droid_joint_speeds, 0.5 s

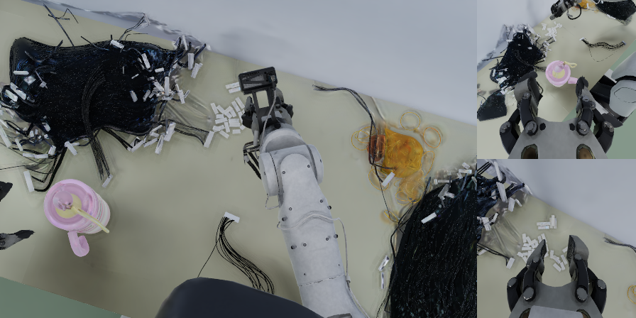R joints -55 -98 59 -64 -83 1 42, 562 71 65, 65 40 -65, 51 -86 -1, 40. L joints 173 -55 -159 -127 41 -57 1, 197 384 279, 59 -58 -56, -70 -71 0, 69. Camera 189 5 1282, 19 6 -98, 29 -96 0

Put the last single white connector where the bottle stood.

[-0.29, 0.43, 0.11, -0.71, 0.20, -0.11, 0.27, 0.67, 0.00, 0.00, 0.00, 0.00, 0.00, 0.00, 0.00, 0.42]
